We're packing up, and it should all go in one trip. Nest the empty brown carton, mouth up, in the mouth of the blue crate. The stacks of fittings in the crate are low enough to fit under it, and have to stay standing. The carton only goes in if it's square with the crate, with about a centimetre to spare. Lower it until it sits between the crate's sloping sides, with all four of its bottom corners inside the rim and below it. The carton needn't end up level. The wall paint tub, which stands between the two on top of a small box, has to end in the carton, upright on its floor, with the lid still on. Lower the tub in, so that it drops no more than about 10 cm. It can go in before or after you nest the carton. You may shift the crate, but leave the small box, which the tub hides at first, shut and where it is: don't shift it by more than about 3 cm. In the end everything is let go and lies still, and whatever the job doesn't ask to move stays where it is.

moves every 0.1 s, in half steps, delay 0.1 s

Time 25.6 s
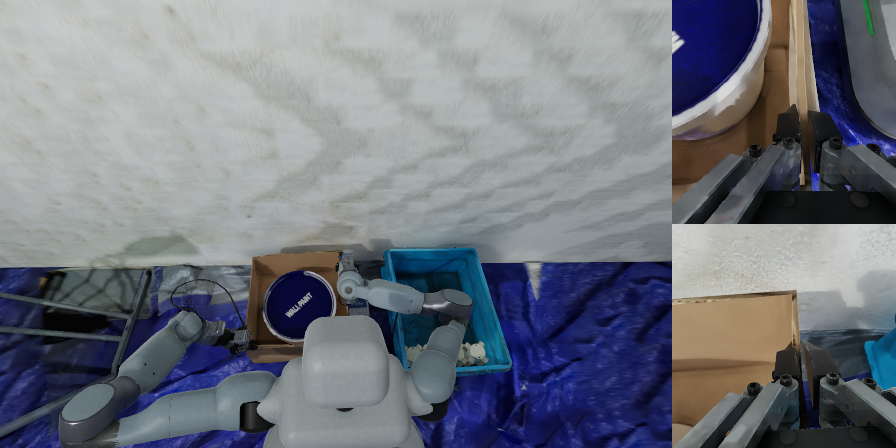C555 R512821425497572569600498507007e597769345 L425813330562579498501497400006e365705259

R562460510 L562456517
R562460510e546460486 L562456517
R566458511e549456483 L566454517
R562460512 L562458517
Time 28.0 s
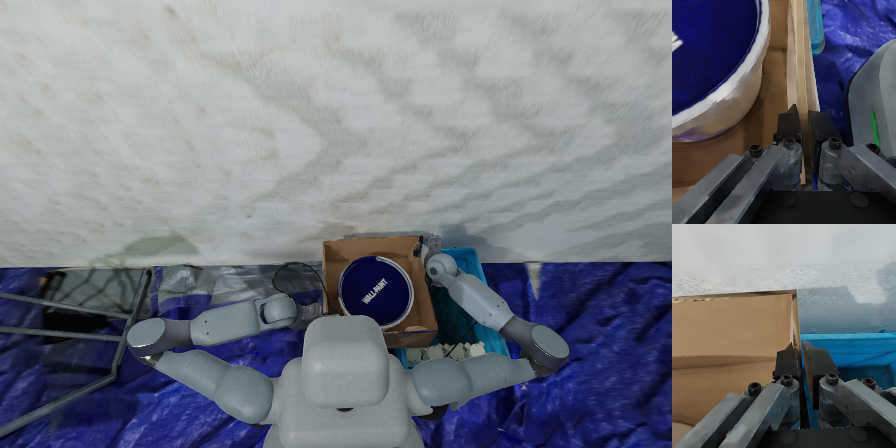C555 R588804432497572569600497507006e637738303 L502796337561579498501497400006e370733315

R573498505 L565490514e551472585
R573498507 L565490516
R580498507 L572490516
R577498506 L569490514e562480571
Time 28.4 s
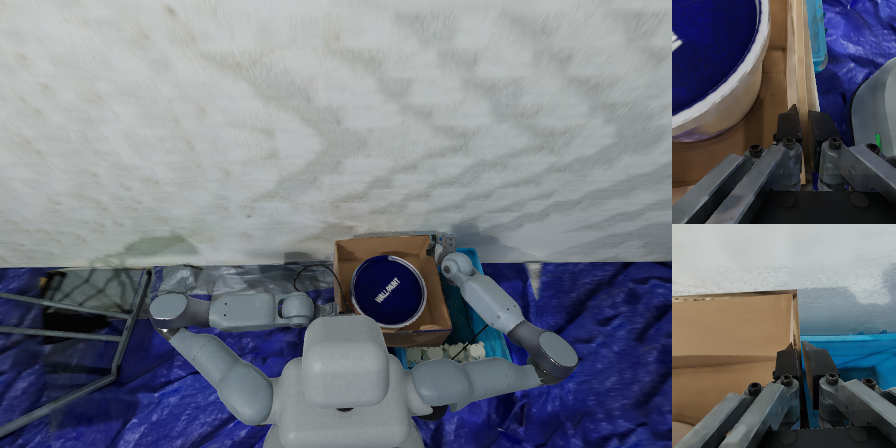C555 R602804433497572569600497508006e638735298 L515796338561579498501497400006e381729332

R578498508 L570488516e564476566
R582498508 L574488517
R580498507 L572488516
R580498507 L572488516501500496495e570474550
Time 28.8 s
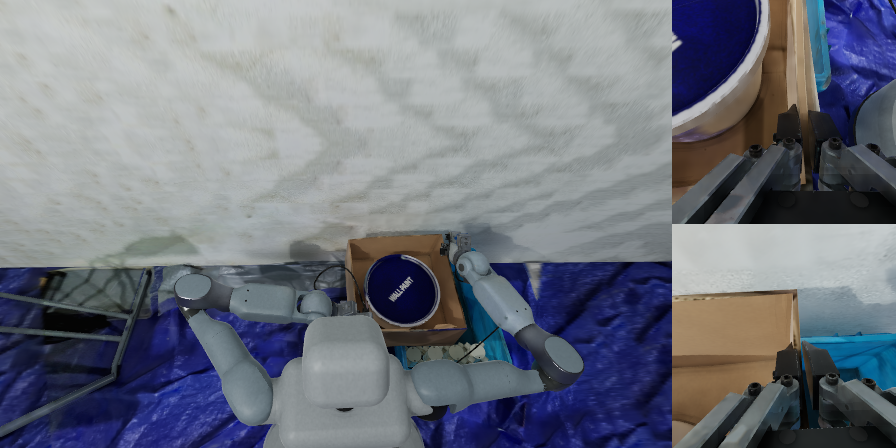C555 R616805434497572569600497508006e639734294 L530796340561580498501497400006e397726346

R584500508498504501495 L578486516e576464550
R581496506 L570488518
R580494509 L570488518
R585492510 L577486518e575470533
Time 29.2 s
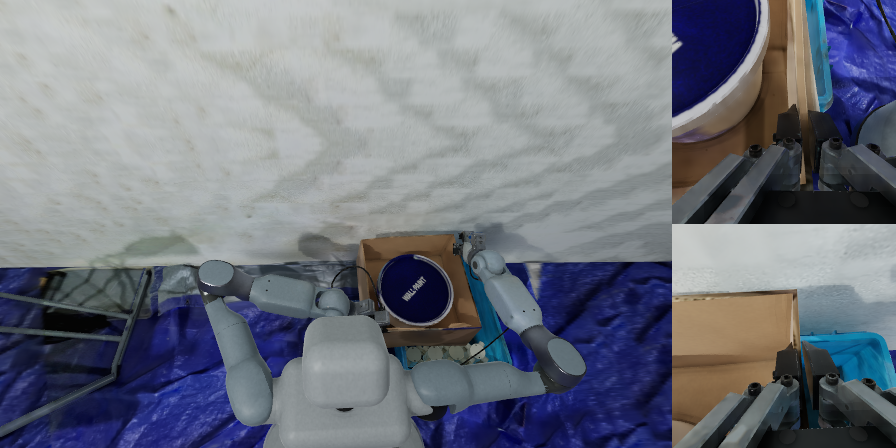C555 R628806435496573568600498508006e639733293 L541796341560580498500497400006e410723354

R582492508 L572486518e573458528
R583492510 L571488520
R585492512499506498495 L575488521501500498495
R583492510499506498495 L573486519e569470514
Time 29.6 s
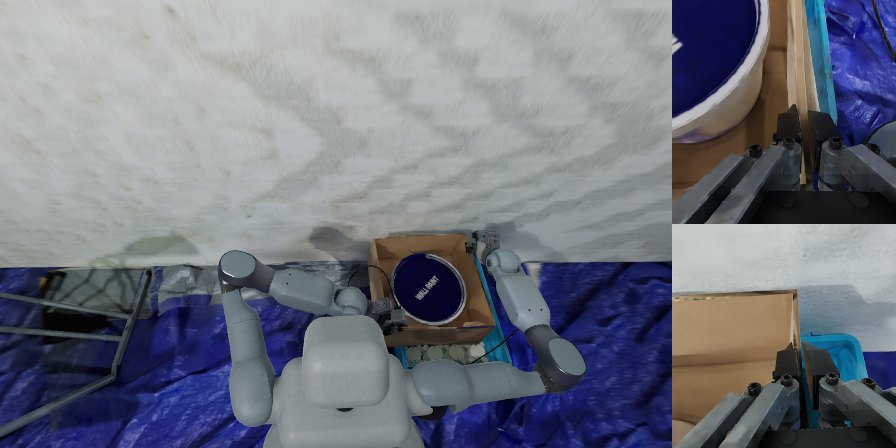C555 R642807436497574567600497508006e639733294 L555797342560580497500497400006e424718359

R579490511 L572484518e568462511
R574490509 L566486517
R567490509 L559486515
R550490508 L544484514
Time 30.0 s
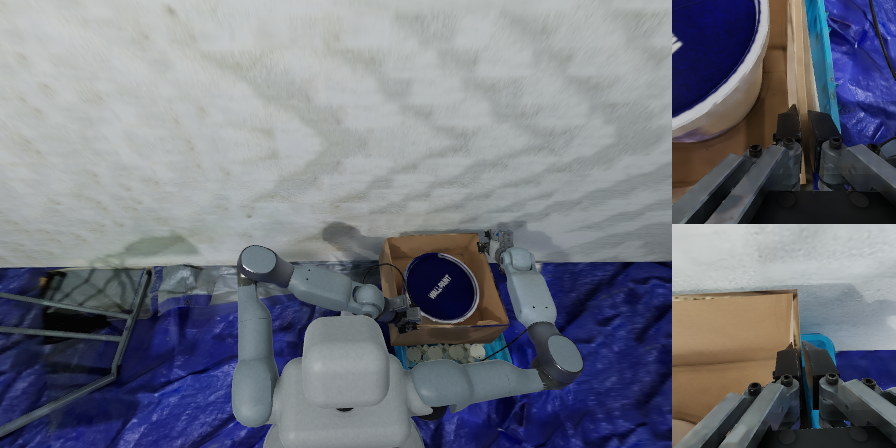C555 R653808437497575567600497508006e639734296 L566797344560580497500497400006e437714361

R544488507 L540484513500498494495e531476499
R544488505 L539482511500498494495e530472497
R542488506 L533484513
R535490506 L529484512
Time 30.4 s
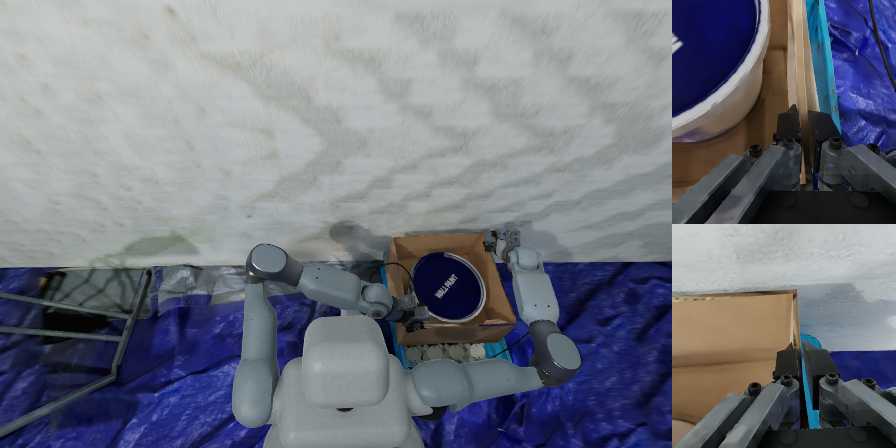C555 R658807438497574567600497508006e638735298 L572797344560580497500496400006e443712361

R533490505 L526484509
R530490501 L523484508
R530490501 L523482508
R532490503 L526482509e509510501
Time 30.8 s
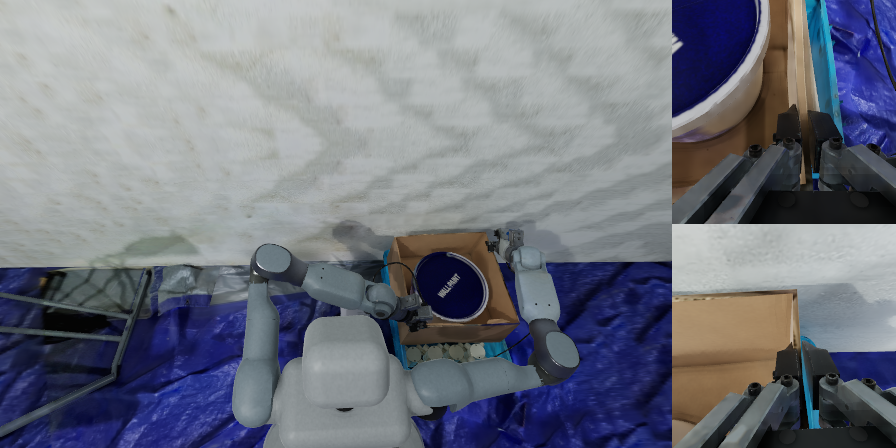C555 R661808438497574567600497508006e638735299 L574797345560580497500496400006e446713361

R532488503 L526482509e504528505
R526488503 L521482508
R520488502 L514482506
R518488503 L512482507
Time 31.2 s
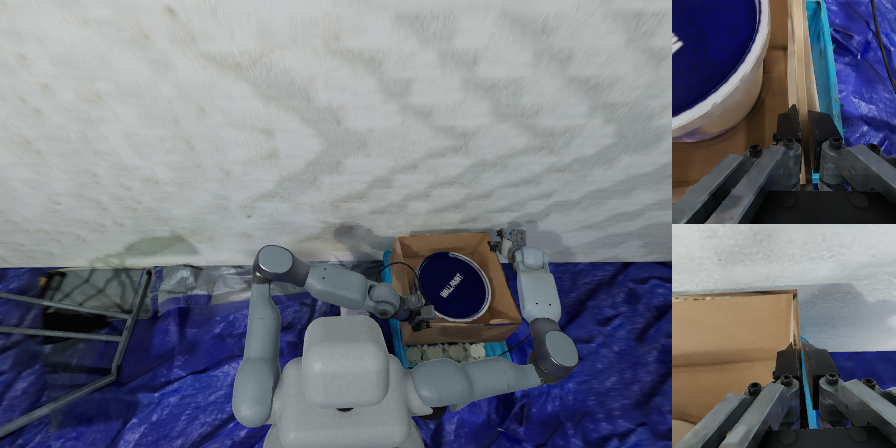C555 R663808438497574567600497507006e638735299 L576797345560580497500496400006e447716362

R518488503 L512482507
R518488503 L512482507
R517488501 L512482507
R513490500 L510484505
R511494501 L507490504
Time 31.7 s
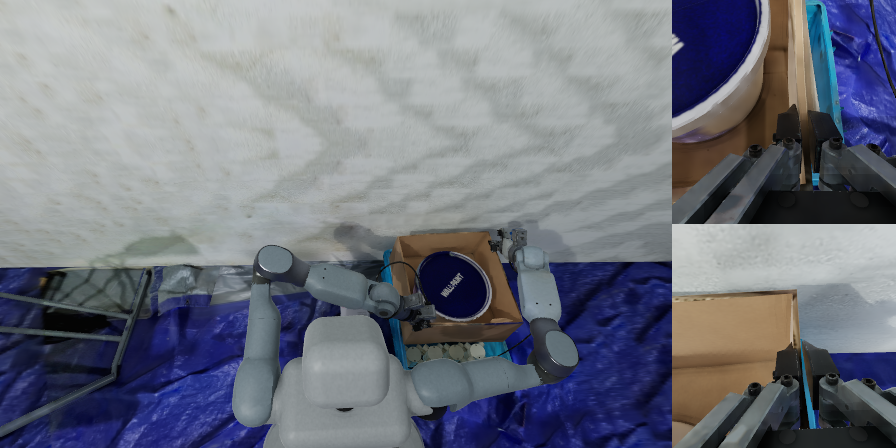C555 R664807439498574567600497507006e638735299 L577796345561579497500496400006e447716362

R506496500 L503494503
R504498501 L502496501
hold
hold
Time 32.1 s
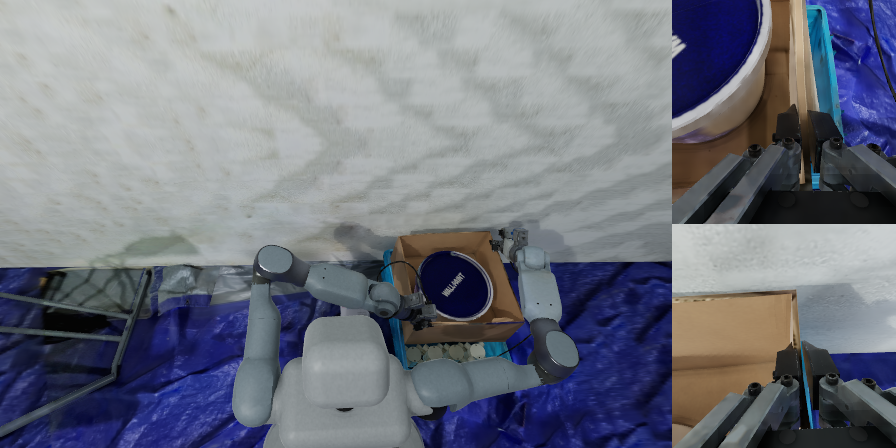C555 R665807439498574568600497506006e638735299 L577795346562579498500497400007e447716362

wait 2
R502502499498500501495 L499502502498500499494
R502506499498500499495 L499504502
R502510499497502497495 L497510505496502499494e498490499
R504516499494502495495 L495514506495504497494e496490499
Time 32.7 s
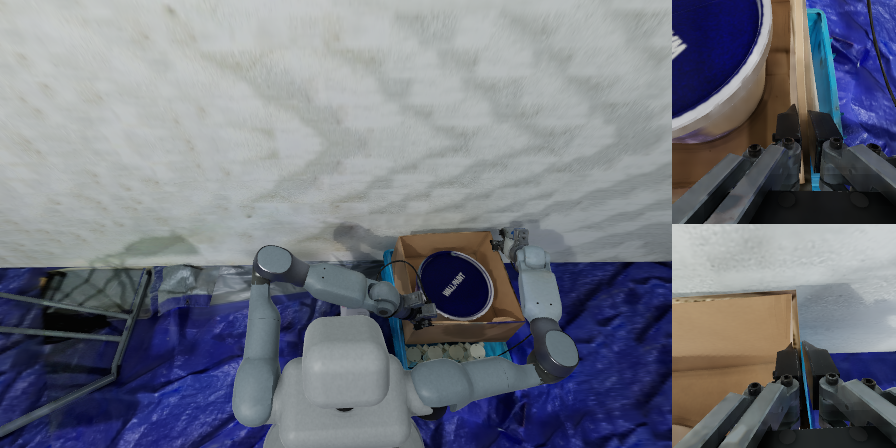C555 R666807439500574567600496505007e638735300 L578795346564577496500495400007e446716362

R499514498 L491514505
R498514499 L491516505
R499516498496500499495 L493518504498500501494
R499518498 L494518502
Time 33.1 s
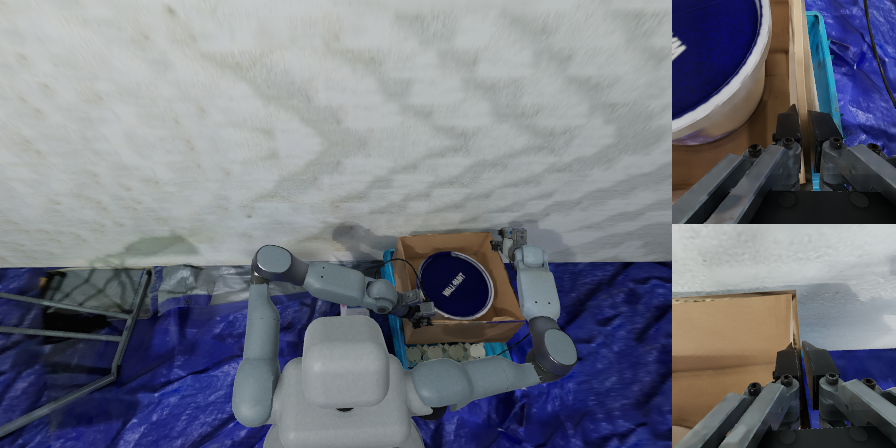C555 R666809439501575566600495505006e638736301 L578797347565576494498494400007e445716362

R499518496 L494518500
R501518496 L496520499
R499520496 L496520499
R499522496 L496520499
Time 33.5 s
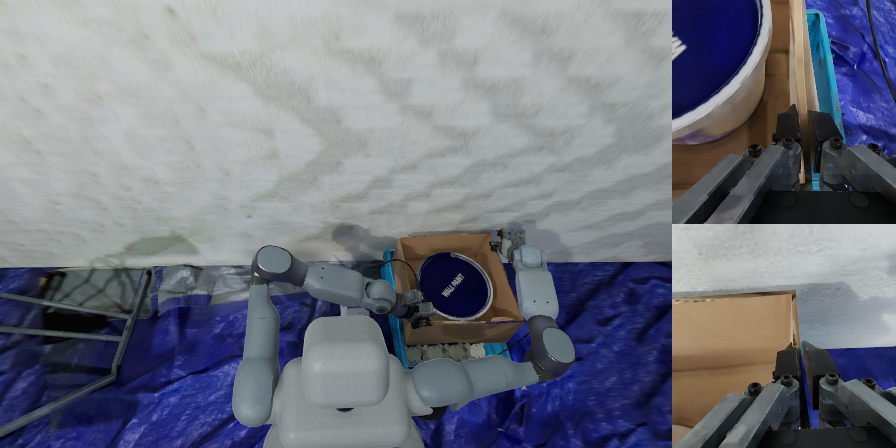C555 R666811439501576565600495505006e637736302 L577799347565576494499493400007e445717362

R499522496e500492506 L496522499
R501522496e500490506 L496520499
R501518498 L498518499
R501518498 L498520499
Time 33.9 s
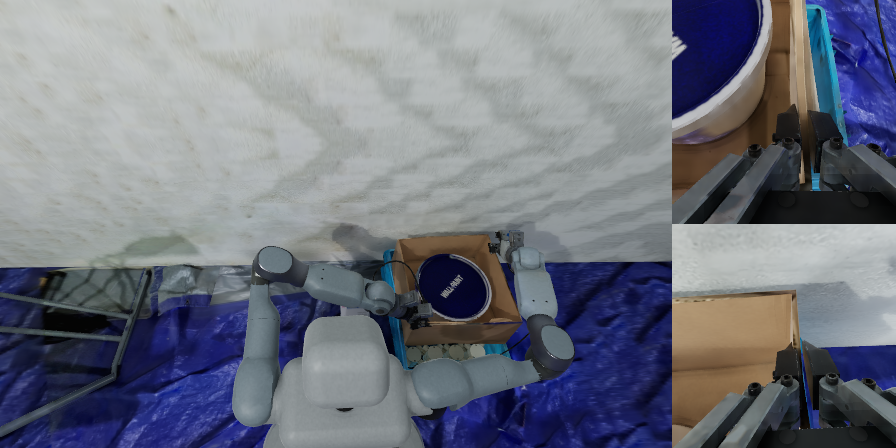C555 R666814439501576565600495505006e637735302 L577802348565576494499493400007e445719362

R499518496 L498518499
R499520496 L497520497
R499522496 L497522497
R499522496 L497520497e499522502
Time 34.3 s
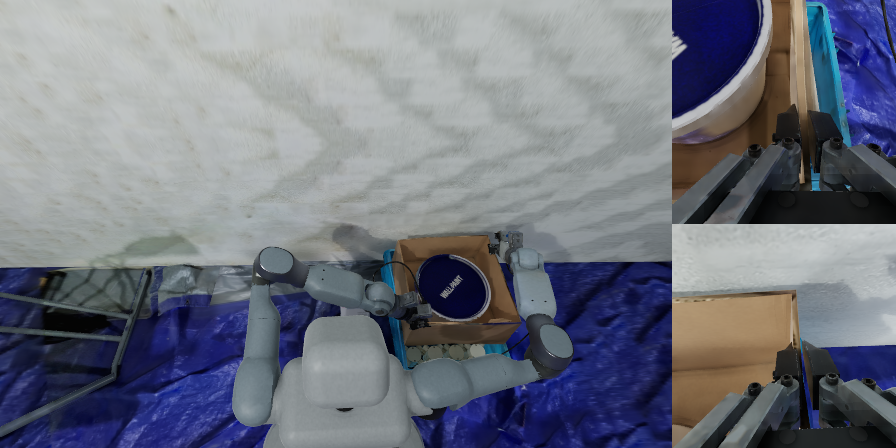C555 R666816439501576565600494505006e637736303 L577804348565576494499493400007e446721362

R499520496 L497518497e499524502
R497520497 L497518497
R497520497 L497516497
R497520497 L497518497496500501494
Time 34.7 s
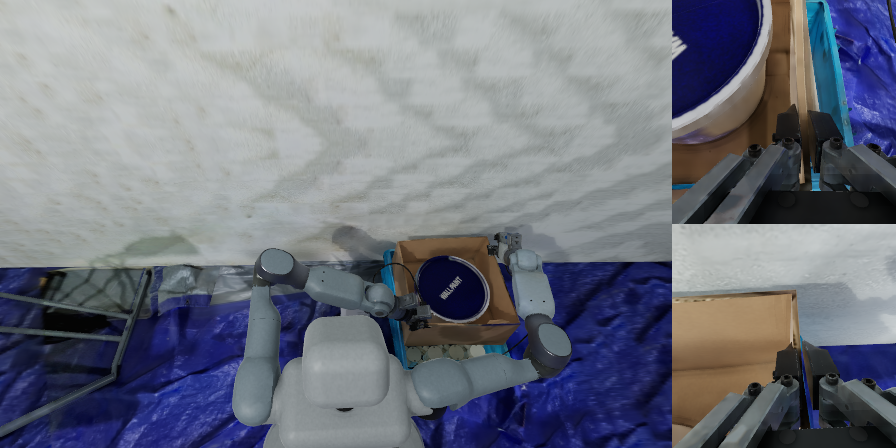C555 R666819439501576565600494505006e637736304 L577807348565576494499493400007e445724363

R499522496 L497520497
R499520496 L498518499
R497520497 L497518497
R497522497 L497520497
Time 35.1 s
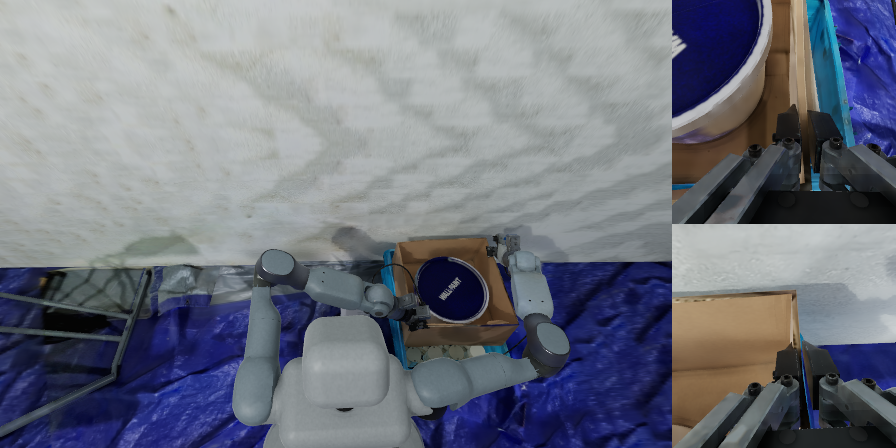C555 R666821439501576565600494505006e637737305 L577809348565576493499492400007e445726363

R497522497 L497520497e498520501
R499522496e499494509 L497518497e498524501
R497522497e497494509 L496518495
R498514499 L499514496
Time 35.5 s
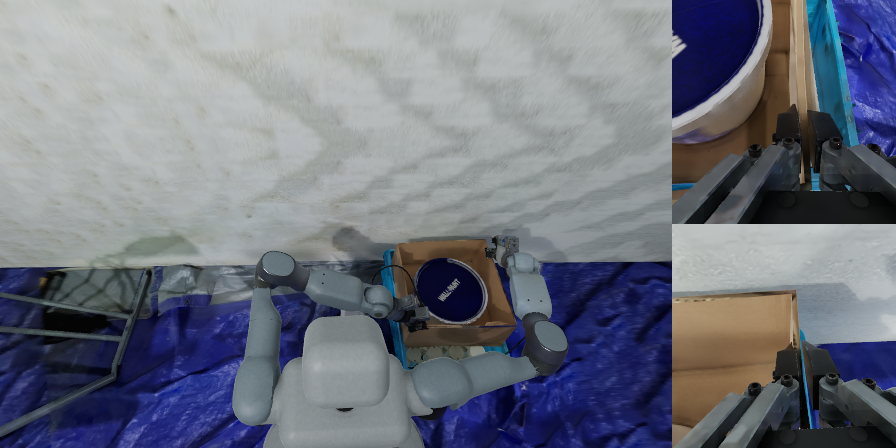C555 R666825439501576565600495505006e636737306 L577812348565576493499492400007e445729363

R499516498 L499516496
R499518498 L497520497
R498518494 L497518497
R498520494 L498516494
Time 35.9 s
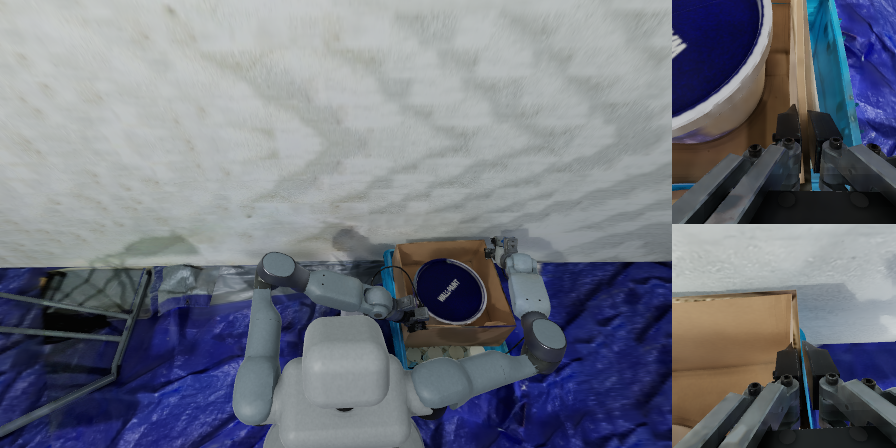C555 R666826440501576565600494505006e636737307 L577814348565576493499492400007e445731363

R498522494 L498520494e500522500
R498520494 L496518495e498522499
R498520494 L496516495
R499520496 L497518497
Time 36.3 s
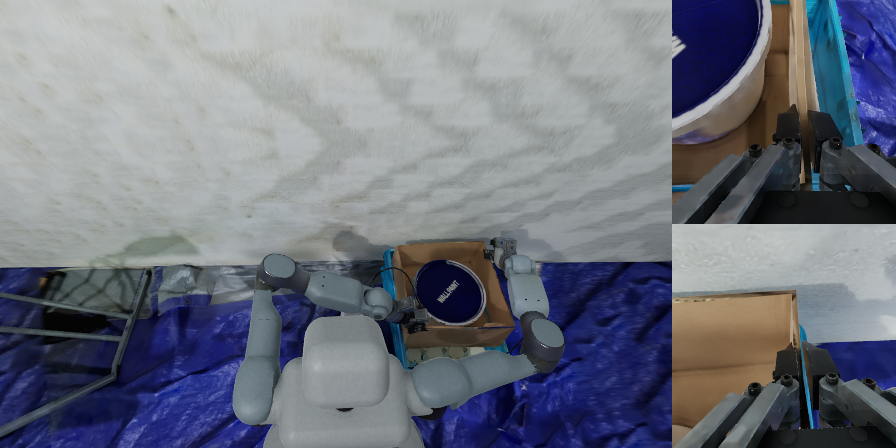C555 R666828440501576565600494505006e636738307 L577816348565576493499492400006e445733363

R498518494 L497516497
R500520494 L496518495
R500524492 L496522495
R500522492 L496520495
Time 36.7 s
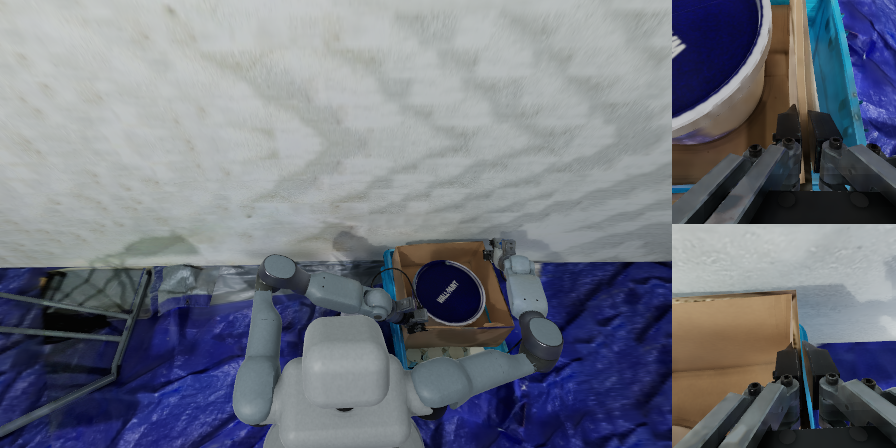C555 R666830440501575566600495505006e635739308 L577818348565575493499492400006e445734363

R500500500500500500495 L500500500500500500495
R500500500 L500500500
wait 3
R500506500 L500502500
R500510500498500501495 L501502502498500501495
R501516502496500499495 L499502504496500499495
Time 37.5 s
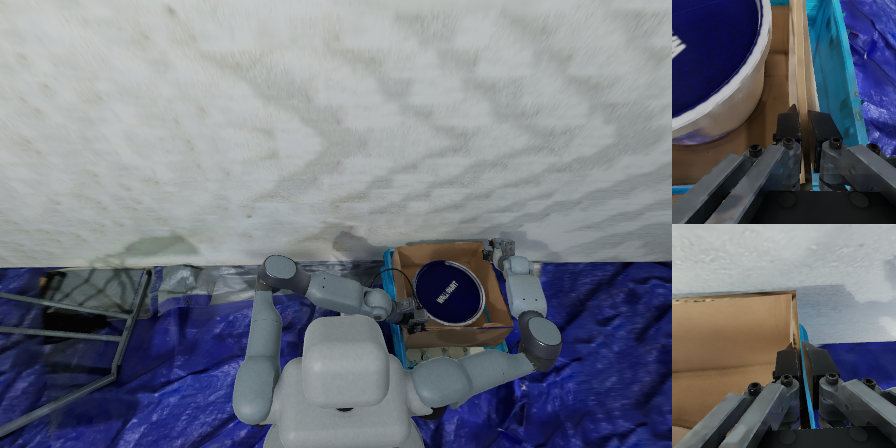C555 R666831441501575566600495505006e635739309 L577819349565575494500492400006e445735363

R501520502494500500495 L499502504
R500518500 L499502502496500501495
R500514500496500499495 L499504502496500501495e493516498
R500518500494500500495 L497504505494502500495e493518498
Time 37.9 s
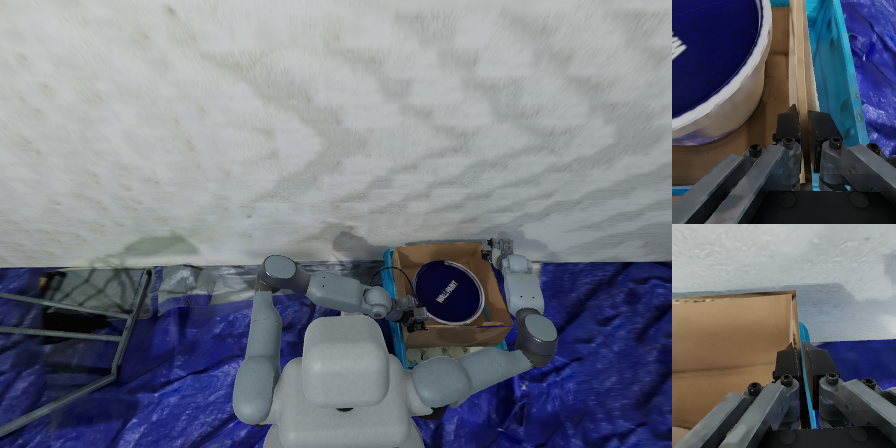C555 R666833442501577564600495505007e634740312 L578819350566575491499489401006e445736362

R500516500494500500495 L497504503
R500518500 L497504505496500501495
R500500500500500500495 L500500500500500500495
R500500500 L500500500
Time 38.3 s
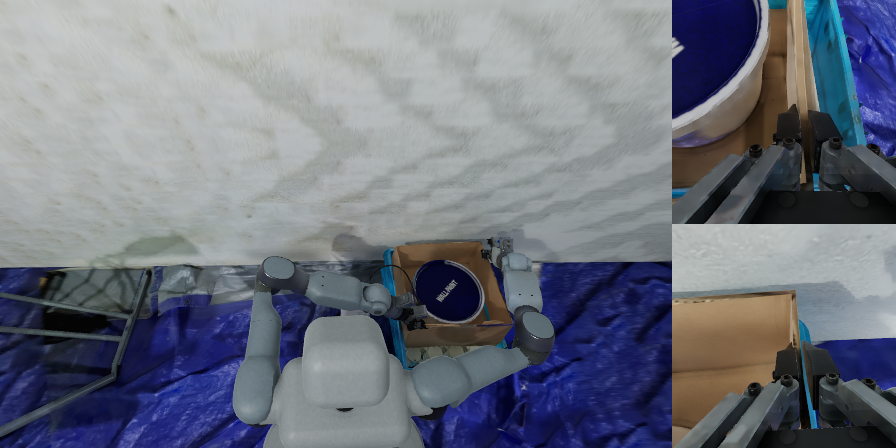C555 R666834443501577563600495504007e633741313 L578819351566574490499488401006e444737362

hold
hold
hold
R499508498 L499504498
R499512496 L499506498
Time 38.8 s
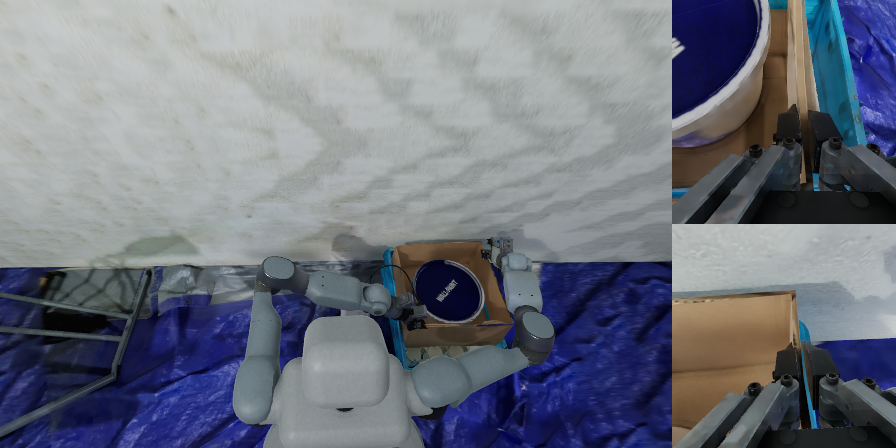C555 R666834443501577563600495505007e633741313 L578819351566574490499488401006e444737362

R499514496 L499508496
R499516496 L497510497
R499516496 L497510497
R499516496 L497508497
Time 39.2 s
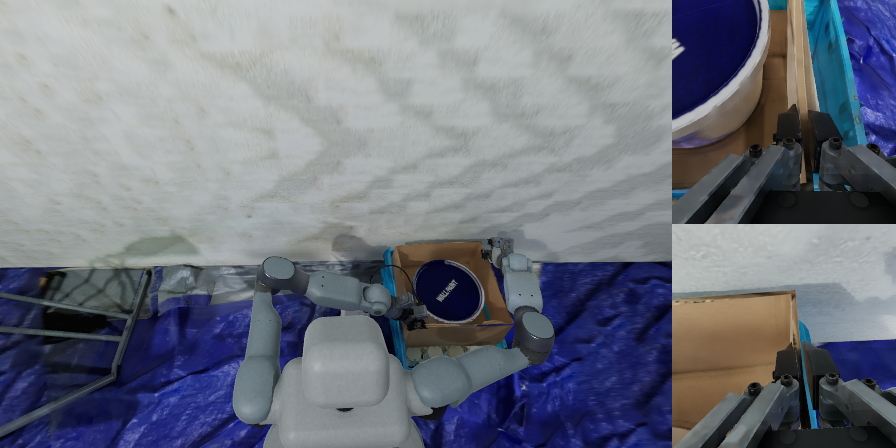C555 R666834443500577564600496504007e633741313 L578819351567574490499488401006e444738362

R499516496 L497508497
R498514494 L497508497
R498514494 L495508497
R498514494 L495508497
R498514494 L495508497
R498514494 L495506497
R498514494 L495506497
R498514494498500499535 L497504497498500501535
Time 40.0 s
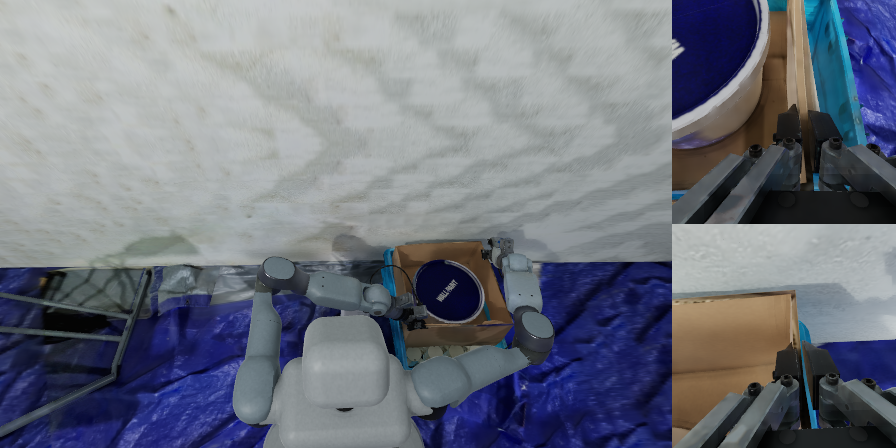C555 R666834443500577564600496504007e633741313 L578819351567574490499488401006e444738362

R498514494498500499535 L497504497498500501535
R496512495498500499528 L498502499501500502527
R497506497498500501510 L498502499500500500509
R495504497
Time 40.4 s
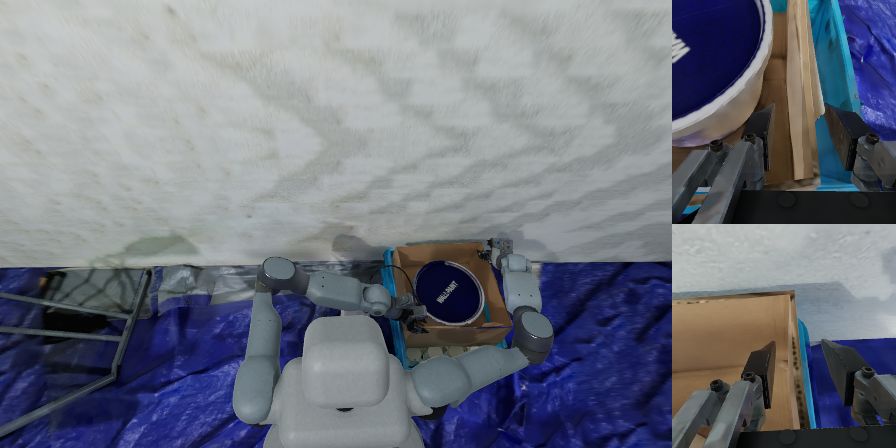C555 R666835443501577564600495504040e633741313 L578820351567574491499488401039e444738362

R499504498
hold
hold
R500488494500500500505 L494488500500500500506
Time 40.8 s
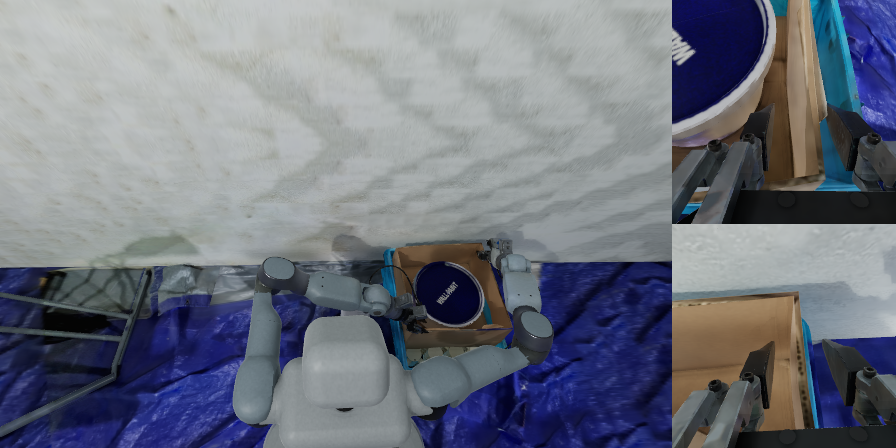C555 R666836442501577563600495504040e633741312 L578820351567574490499488401039e443737362

R498474488500500500505 L488476502500500500506
R500446481500500500514 L476450505500500500514
R499428475502500499512 L470432505500500500512
R497414478504500499519 L471420507502500499518
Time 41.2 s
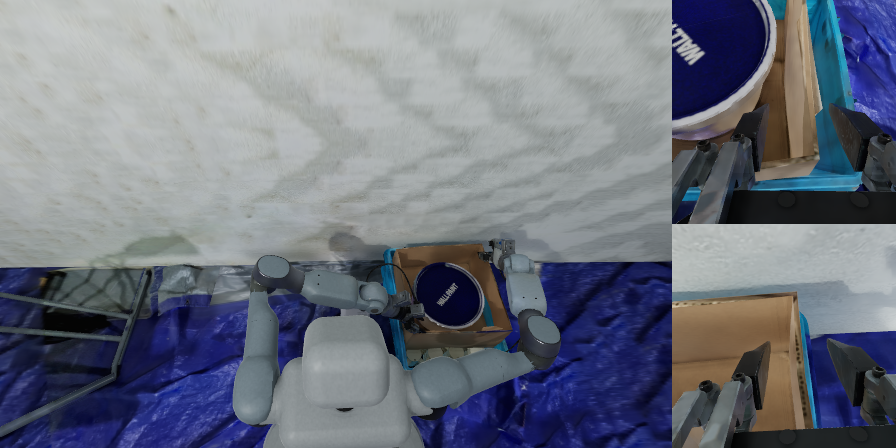C555 R667828437502578562600495504053e636737307 L573812351566574490499487401053e439733362

R493414477502498501513 L472418504502502499513
R491410484502498501518 L474414504501502498518
R497408484502498499513 L476412505501500498512
R495426491504498501513 L484432503502500499512e483430491
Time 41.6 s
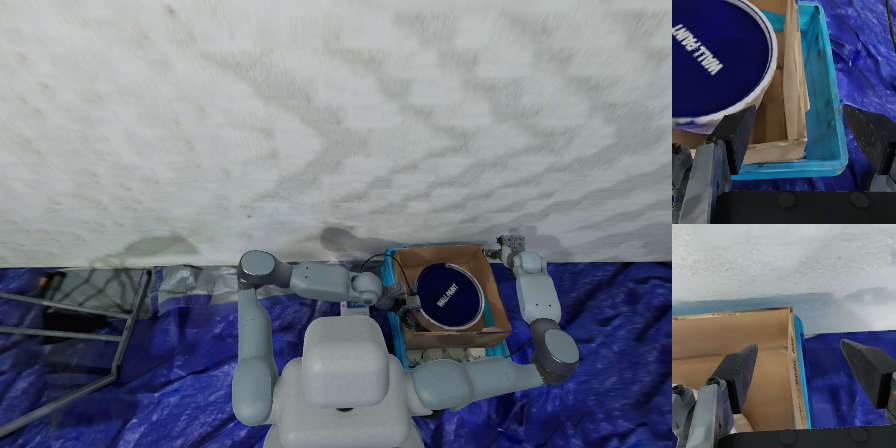C555 R666812432501579562600495504073e639733298 L567796352566574490499487401073e432723361

R496444495504500501507 L490450501502500499507e493430492
R497472497 L492480502
R499484502 L496494501
R501494502
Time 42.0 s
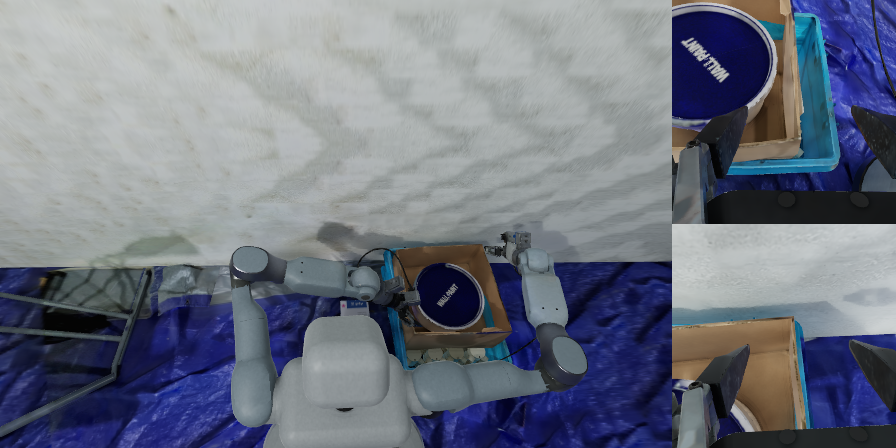C555 R665806431501578563600495505080e639731294 L566790352566574490499488401080e430715360

R502496501
R502496501
R502496501
R502496501
R502496501
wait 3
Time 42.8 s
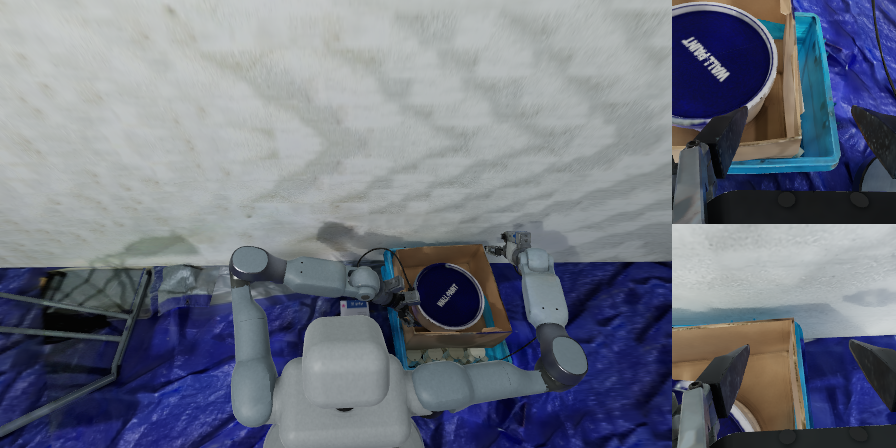C555 R666805431501578563600495504080e639731294 L566790352566574490499488401080e430715360

hold
hold
hold
hold
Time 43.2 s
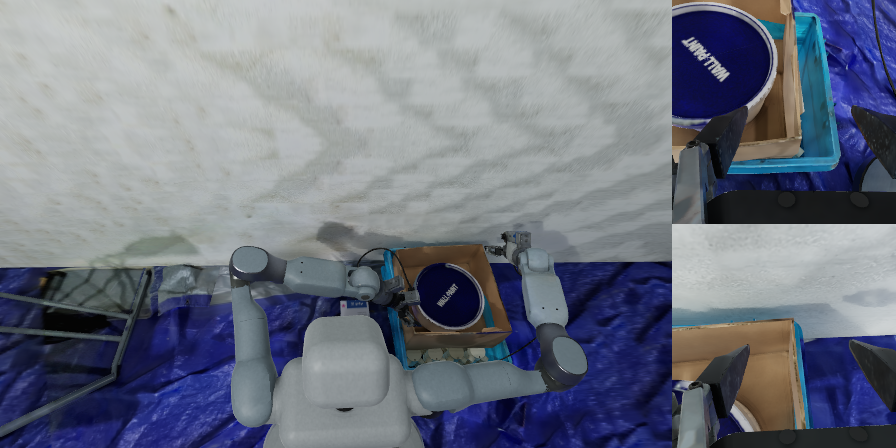C555 R666805431501578563600495504080e639731294 L566790352566574490499488401080e430715360

hold
hold
hold
hold
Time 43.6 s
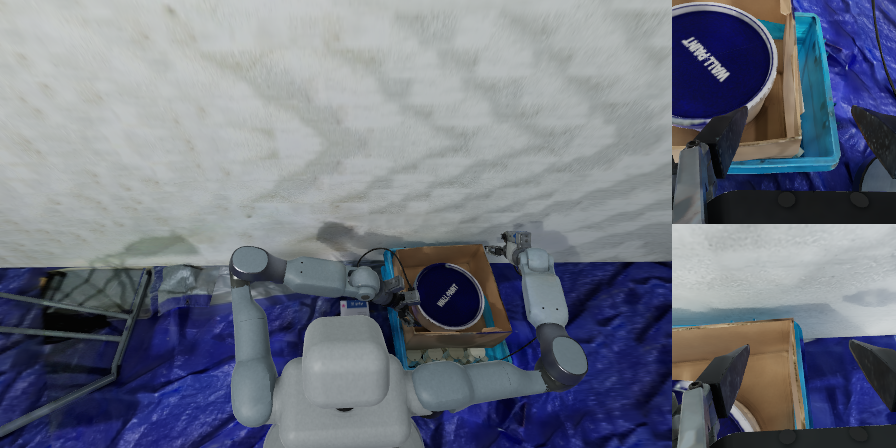C555 R666805431501578563600495504080e639731294 L566790352566574490499488401080e430715360

hold
hold
hold
hold
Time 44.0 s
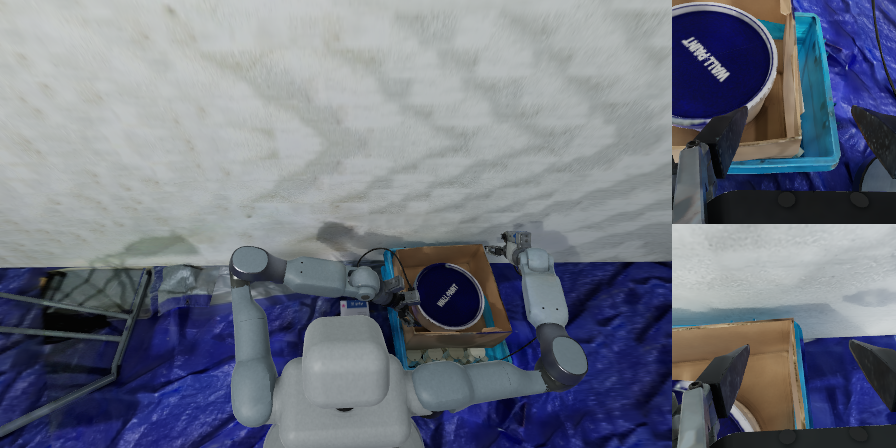C555 R666805431501578563600495504080e639731294 L566790352566574490499488401080e430715360

done
